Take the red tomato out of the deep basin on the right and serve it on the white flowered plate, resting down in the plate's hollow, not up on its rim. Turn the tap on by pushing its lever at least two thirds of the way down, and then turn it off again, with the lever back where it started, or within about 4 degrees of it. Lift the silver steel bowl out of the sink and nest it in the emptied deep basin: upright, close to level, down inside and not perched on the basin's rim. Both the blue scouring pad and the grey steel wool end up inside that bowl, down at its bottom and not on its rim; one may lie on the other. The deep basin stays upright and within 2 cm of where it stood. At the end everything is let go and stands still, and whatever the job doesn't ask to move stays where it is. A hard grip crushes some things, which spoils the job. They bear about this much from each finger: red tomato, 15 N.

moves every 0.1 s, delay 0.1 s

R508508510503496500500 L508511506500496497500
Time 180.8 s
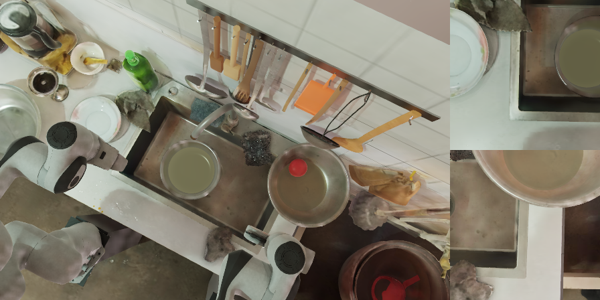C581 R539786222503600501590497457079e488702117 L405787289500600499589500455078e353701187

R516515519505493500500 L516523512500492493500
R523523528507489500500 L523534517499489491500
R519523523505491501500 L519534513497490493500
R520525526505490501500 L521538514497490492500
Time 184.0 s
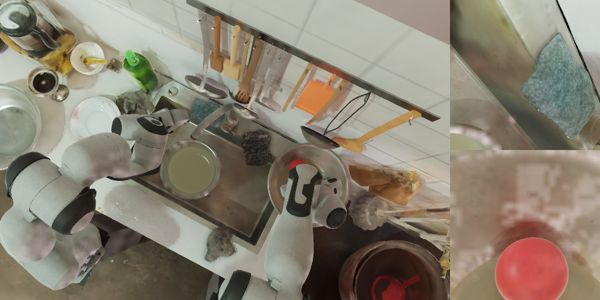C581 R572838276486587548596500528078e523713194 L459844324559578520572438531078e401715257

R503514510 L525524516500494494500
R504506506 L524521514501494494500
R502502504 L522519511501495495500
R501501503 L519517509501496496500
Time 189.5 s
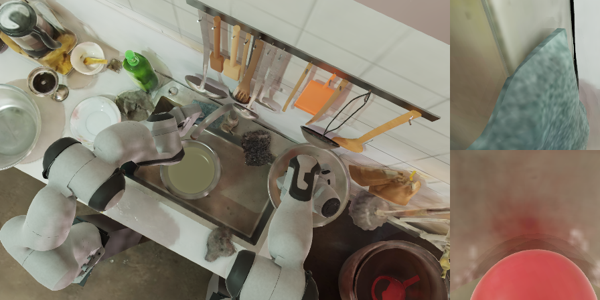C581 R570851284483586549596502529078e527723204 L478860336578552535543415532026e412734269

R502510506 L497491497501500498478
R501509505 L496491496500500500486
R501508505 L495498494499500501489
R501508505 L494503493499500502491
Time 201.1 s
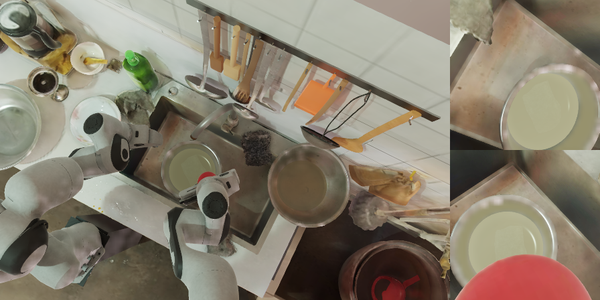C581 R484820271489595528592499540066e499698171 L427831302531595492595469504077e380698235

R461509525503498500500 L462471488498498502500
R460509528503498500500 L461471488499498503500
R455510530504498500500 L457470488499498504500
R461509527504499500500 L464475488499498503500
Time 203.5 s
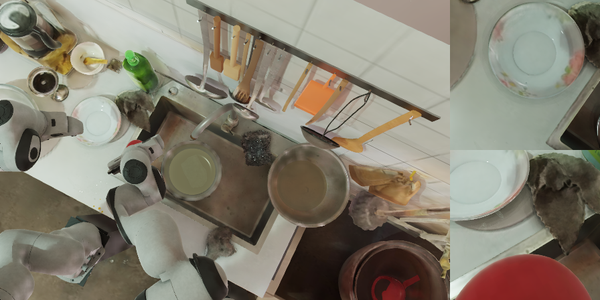C581 R420828300478591536586500552066e475720200 L368791305506600500599494513077e359698192

R460514528503499501500 L466478491499500503500
R459514530503498501500 L464478491499501504500
R455514532503498501500 L460475491499501504500
R462513528502498501500 L467479491499501503500
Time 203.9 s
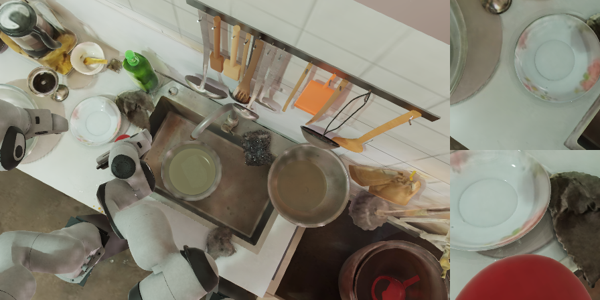C581 R409830306475589538584500554066e470727203 L358785305502600501599498515077e360699189

R461516529503499501500 L478486490
R460519531504499501500 L489493490
R456521533504499502500 L495498489498502500500
R464520529504499501500 L497500489498502500500
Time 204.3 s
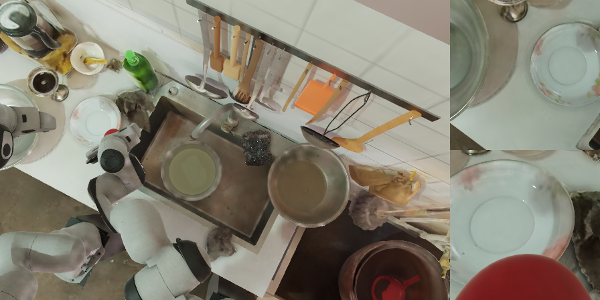C581 R398832311473588539583501555066e465735207 L352780305500600502599500516077e360700188

R465525530504499502500 L497500489498502500500
R467530531505499502500 L497500489498502500500
R467534533506500503500 L497499490
R471531529506500503500 L497499493
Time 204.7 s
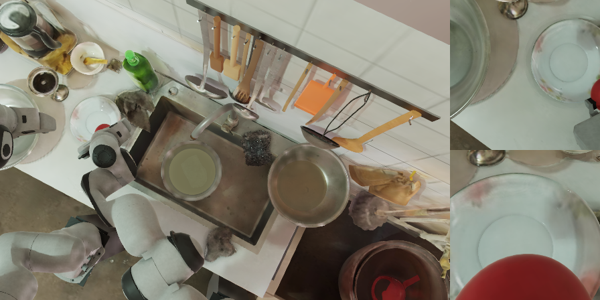C581 R389837317471586541582501557066e461746210 L352780304500600500599500515077e360700187

R475532527506501503500 L498500495
R479529525506501503500 L500502497
R483526524506501503500 L501503498
R485523521505501503500 L501502499
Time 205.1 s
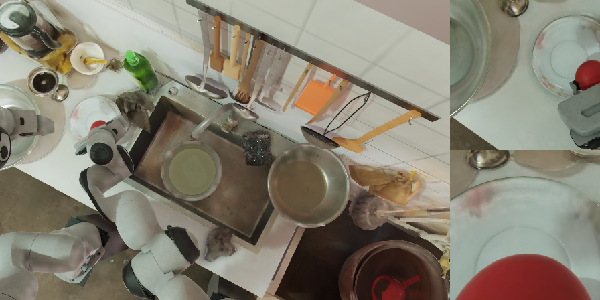C581 R382844321468584544582501558066e458758213 L351780303500600500599500514077e360701186

R488521519505501503500
R490518516505501502500
R491516514504501502500
R492514513504501502500
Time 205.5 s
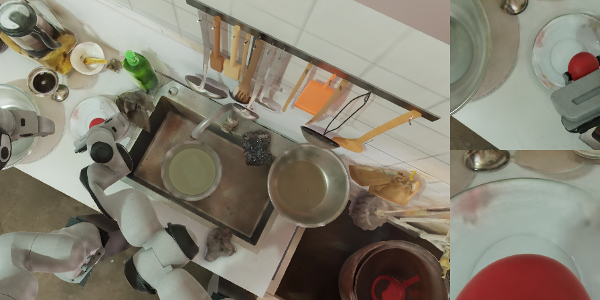C581 R380848325467582546582500558066e457768214 L351780302500600500599500514077e360701186

R493514512503501502500
R494514512503501502500
R496513510503502501500
R497511508
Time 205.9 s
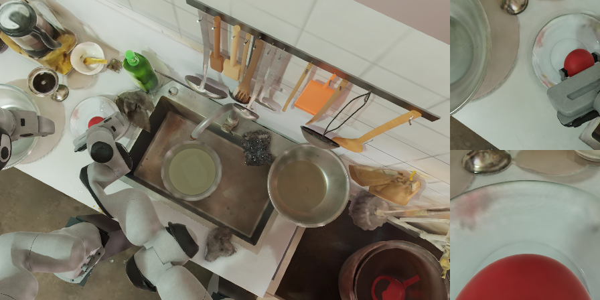C581 R378851327465581548582500558066e456773214 L351780302500600500599500514077e360701186

R498509507
R499507506
R500506505
R501506505
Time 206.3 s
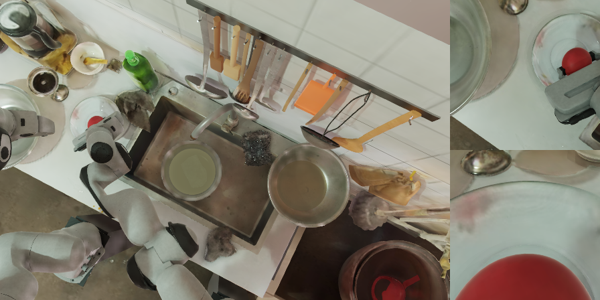C581 R377851327465580549582500558066e456776214 L351780302500600500599500514077e360701186

R501506504
R501504504
R501502503
R501499502
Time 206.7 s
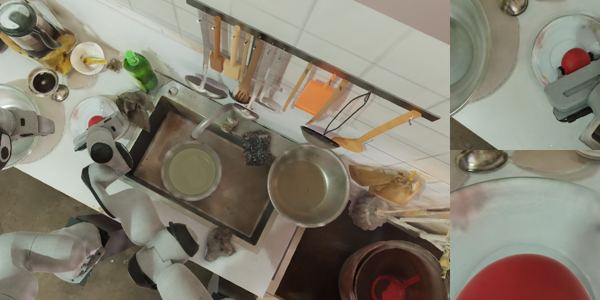C581 R377853328466580550582499557066e456779214 L351780303500600500599500514077e360701186

R501498501
R501498500
hold
hold
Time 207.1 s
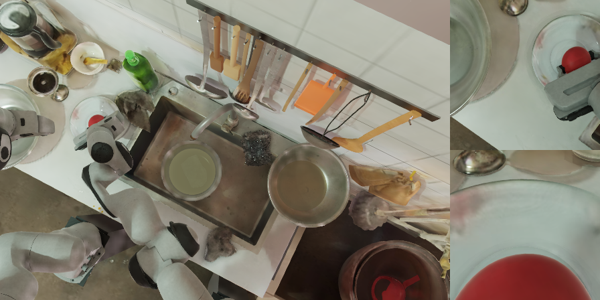C581 R377853329466579551583499556066e456780214 L351780303500600500599500514077e360701186

hold
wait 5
R500500499499499500512
R500500499499499500512
R501499499499499500508
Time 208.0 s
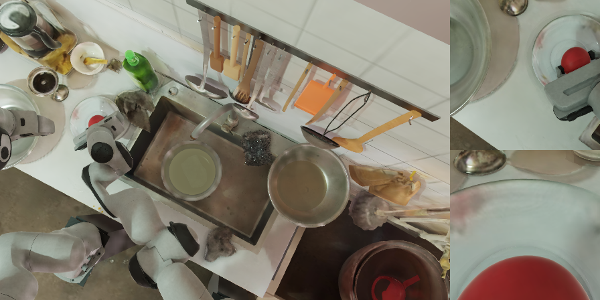C581 R377853329466579550583500556074e456780214 L351780303500600500599500514077e360701186

hold
hold
hold
hold
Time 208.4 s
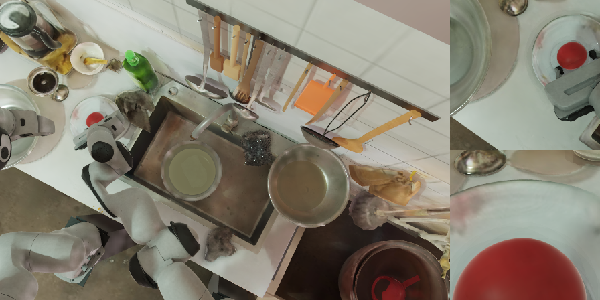C581 R377853329465579550583500556077e457780214 L351780303500600500599500514077e360701186

hold
R506486491
R508482488
R516463478
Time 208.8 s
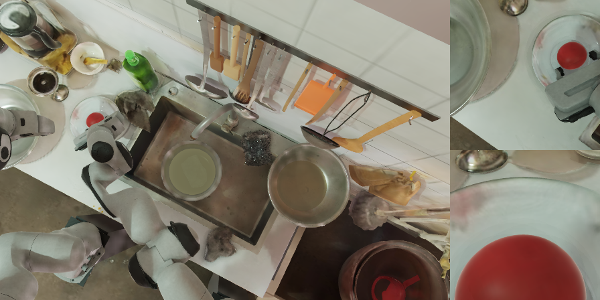C581 R377852328466580549582500557077e457776214 L351780303500600500599500514077e360701186

R529454468499502498500
R541449460497504496500
R553465458492507491500
R564490455488510487500
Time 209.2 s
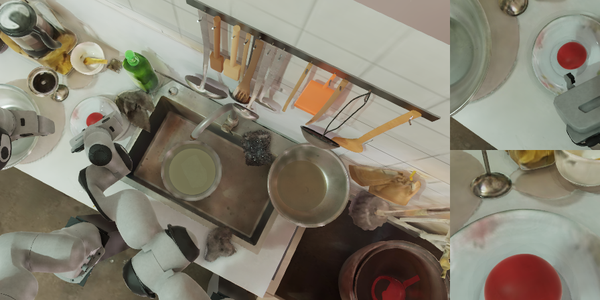C581 R381836324466579550582499557077e458758212 L351780303500600500599500514077e360701186

R564511458486512486500
R560510467488513487500
R554502475489514487500
R545496482491513488500
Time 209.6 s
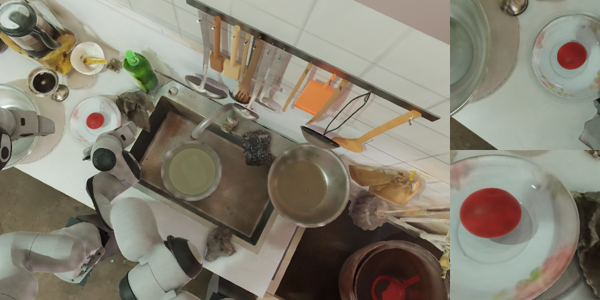C581 R398837313481590540586495551077e461740206 L351780303500600500599500514077e360701186

R543492484492513488500
R543491485492513488500
R539492487493512489500
R540494489494511489500
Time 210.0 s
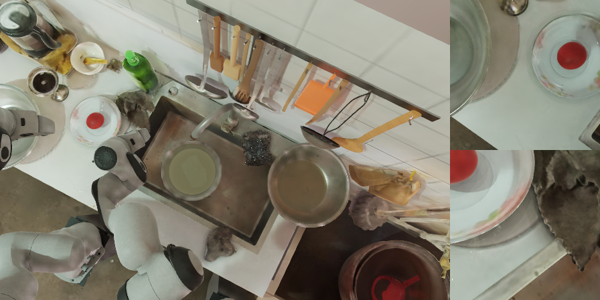C581 R412837306497595531589488544077e462732202 L351780303500600500599500514077e360701186

R541495490495511488500
R544496490496511487500
R530495495499509491500
R530496496501507491500
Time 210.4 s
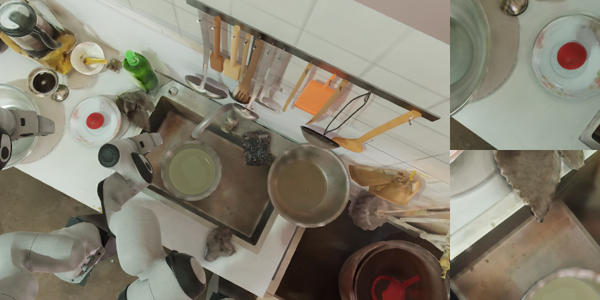C581 R425837301512597521590481538077e463728200 L351780303500600500599500514077e360701186

R533497497502506490500
R539499496502506488500
R530498498503506490500
R531498499505505490500
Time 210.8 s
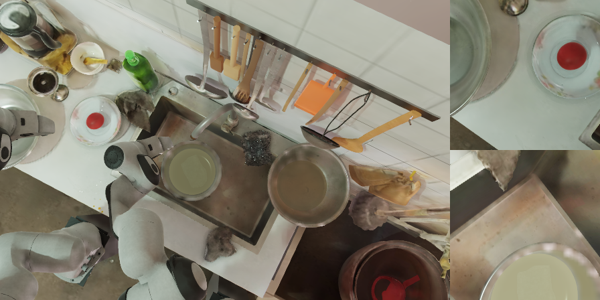C581 R437839298523596518589472536077e464726198 L351780303500600500599500514077e360701186

R533499500506503489500
R539500499507503487500
R529499502507502490500
R529499503509501491500
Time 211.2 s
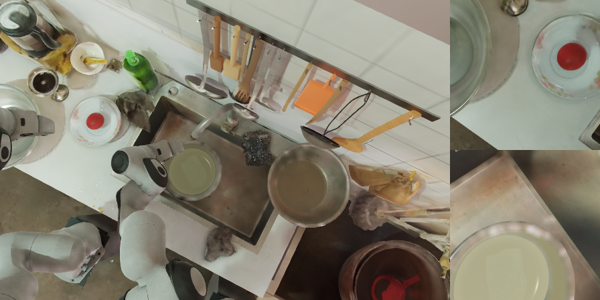C581 R449841295535592518585460534077e463724196 L351780303500600500599500514077e360701186

R530500504511500490500
R535502505513498489500
R526501506511498492500
R527503507512498492500
